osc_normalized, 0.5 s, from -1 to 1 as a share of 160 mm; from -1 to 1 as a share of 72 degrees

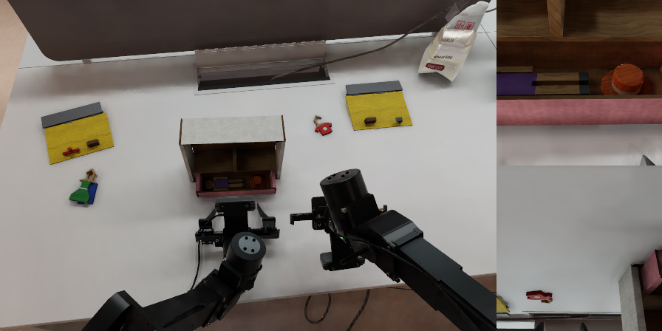R 429 -169 98, 58 0 -81, 1 100 1, 17. L 468 11 18, 93 -4 -37, -4 -100 -1, 87. Camera 155 7 756, 50 -3 -87, -8 -100 0

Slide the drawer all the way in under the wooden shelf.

[0.002, 0.005, 0.000, 0.000, 0.000, 0.000, 0.62, 0.185, -0.010, -0.001, 0.000, -0.002, 0.001, -0.99]
